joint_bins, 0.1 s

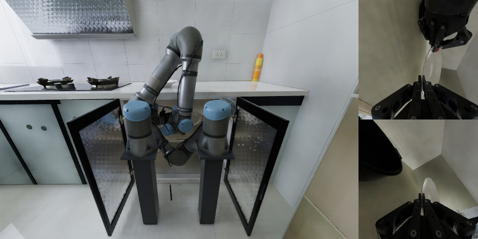R joints -32 -237 100 151 31 106, 522 -21 -292, 48 -87 -10, -37 -31 87, 4. L joints 19 -51 147 -72 50 66, 412 -72 -310, 85 -43 -30, 32 -3 95, 5. Camera -559 -12 146, 93 0 -38, 0 -100 -1

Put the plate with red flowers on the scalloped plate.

128 128 128 128 128 128 58 128 128 128 128 128 128 0
